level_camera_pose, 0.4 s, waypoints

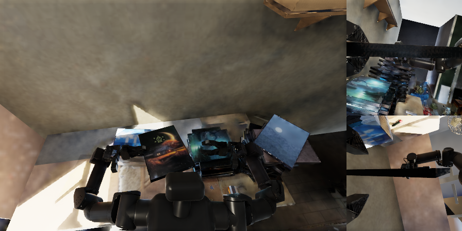R 175 901 462, -100 -2 8, 3 -98 21, 69. L -167 903 443, 100 0 9, 2 98 -21, 21. Camera 1397, 0 78 63, 100 1 0
R544725365400498508503402521069 L458726361600500509502598479021

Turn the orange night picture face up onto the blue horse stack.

R551726364401500512502402520070 L458726361600500509502598479000
